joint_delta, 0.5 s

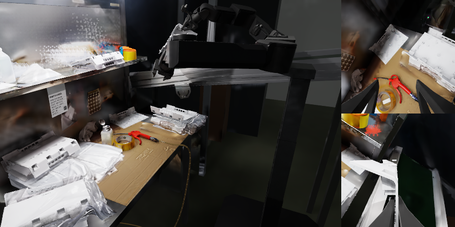R joints -122 43 103 -101 -81 -29 65, 547 -208 571, 79 -2 -61, 32 -84 44, 4. L joints 95 -41 -102 98 71 2 -40, 545 109 345, 58 -41 -70, -79 -49 -37, 51. Camera -25 1170 626, 40 -84 -38, -90 -43 0

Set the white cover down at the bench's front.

R566499434453453495399496 L512459519523415453562501
